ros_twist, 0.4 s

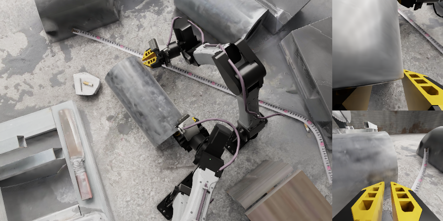R 461 -78 77, 40 90 -17, 91 -41 -3, 10. L 182 -7 74, 72 -7 -69, -8 -100 1, 49. Camera 182 81 981, 10 -9 -99, -69 -72 0

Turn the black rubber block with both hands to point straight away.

right_twist: {linear: {x: 0.004, y: -0.007, z: 0.000}, angular: {x: 0.00, y: -0.01, z: -0.05}}
right_gripper: {position: 0.010}
left_twist: {linear: {x: 0.000, y: -0.006, z: -0.006}, angular: {x: 0.02, y: 0.02, z: 0.05}}
left_gripper: {position: 0.038}
